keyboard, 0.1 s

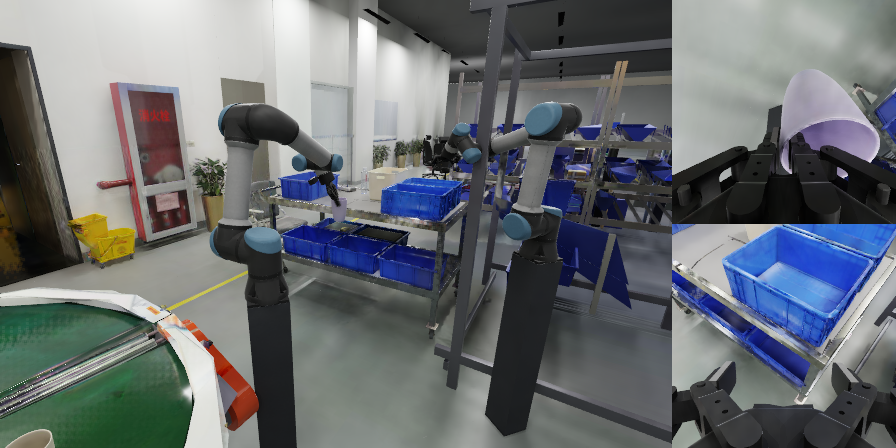R 591 241 1856, -7 71 70, 100 0 10, 85. L 8 375 1558, 42 91 -6, 14 0 99, 7. Camera 646, 0 30 95, 100 0 0

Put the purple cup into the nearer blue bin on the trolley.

L> x7
